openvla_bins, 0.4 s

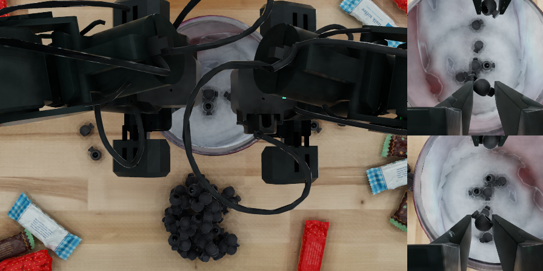R 55 -42 625, -51 2 86, -1 -100 2, 18. L -32 -49 625, 50 2 86, 0 100 -2, 18. Camera 713, 1 -2 -100

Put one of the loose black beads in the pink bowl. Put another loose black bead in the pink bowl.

119 120 140 127 127 128 97 135 123 140 128 127 128 107
